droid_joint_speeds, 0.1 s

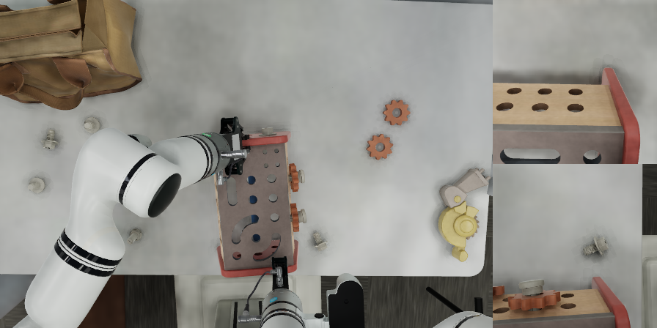R joints 79 99 -134 -100 -102 -100 3, 209 -56 171, -3 -7 -100, -100 -8 4, 13. L joints -86 -98 133 28 -99 -72 -124, 436 11 171, 2 -30 -95, 100 8 -1, 13. Camera 489 4 858, -13 0 -99, 0 -100 0

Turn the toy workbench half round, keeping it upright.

[-0.13, -0.26, -0.04, -0.02, -0.02, 0.08, -0.92, 1.00, 0.37, 0.37, 0.11, 0.81, 0.13, 0.20, -1.00, 1.00]
